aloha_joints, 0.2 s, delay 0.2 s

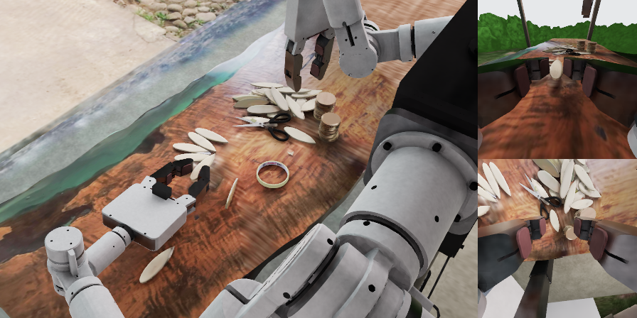R joints 161 -112 -87 -83 159 -153 -162, 424 -273 181, 1 0 -100, -32 -95 -1, 71. L joints -110 -70 118 -73 -107 65 91, 534 56 51, 10 -97 -20, -99 -10 -2, 31. Camera -55 689 1021, 40 -55 -74, -81 -59 0
[-1.912, -1.221, 2.054, -1.278, -1.859, 1.133, 1.596, 0.31, 2.806, -1.952, -1.523, -1.444, 2.784, -2.663, -2.825, 0.70]

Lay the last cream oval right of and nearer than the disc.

[-1.558, -1.158, 1.700, -1.553, -1.813, 1.252, 1.584, 0.30, 2.806, -1.952, -1.523, -1.444, 2.784, -2.663, -2.825, 0.72]
